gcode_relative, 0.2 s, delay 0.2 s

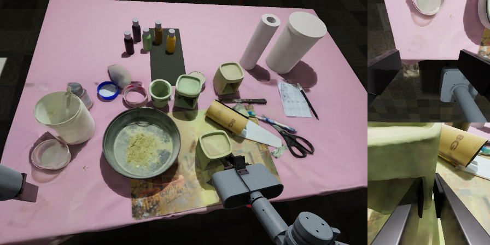R 554 -76 40, 82 9 -56, 11 -99 0, 12. L 459 421 194, 1 3 -100, 2 -100 -3, 87. Camera 381 139 615, 44 -15 -88, -12 -99 11

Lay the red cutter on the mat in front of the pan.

T1 G91 G1 X-0.8 Y0.9 Z0.5 A0.2 B-0.1 C0.0 S46.4
